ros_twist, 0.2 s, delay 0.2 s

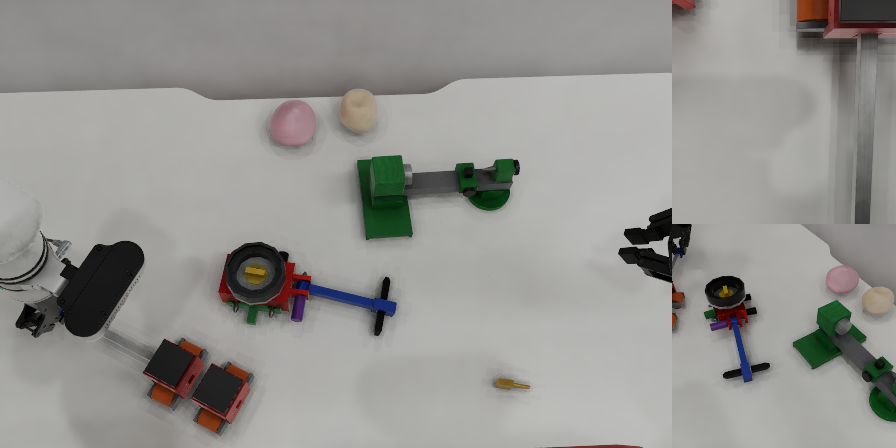R 359 -273 191, 30 59 -75, 89 -45 0, 16. L 375 345 41, 9 16 -98, -87 49 0, 14. Camera 95 37 796, 45 -2 -90, -5 -100 0

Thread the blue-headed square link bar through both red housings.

right_twist: {linear: {x: 0.000, y: 0.000, z: 0.000}, angular: {x: 0.00, y: 0.00, z: 0.00}}
right_gripper: {position: 0.016}
left_twist: {linear: {x: -0.022, y: -0.040, z: 0.004}, angular: {x: 0.00, y: 0.00, z: 0.00}}
left_gripper: {position: 0.013}
